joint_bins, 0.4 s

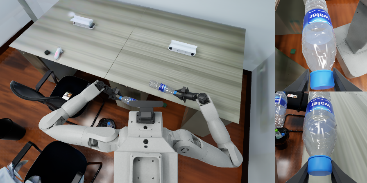R joints 27 -58 -30 135 -41 -29 51, 401 -246 103, 42 80 -42, 91 -39 17, 31. L joints 53 80 -65 -119 42 1 69, 387 204 16, -24 -76 -61, -93 35 -7, 36. Camera -151 24 1142, 47 3 -88, 3 -100 -2

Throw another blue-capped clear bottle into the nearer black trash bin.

116 124 153 144 129 121 105 0 129 132 125 125 102 122 141 0
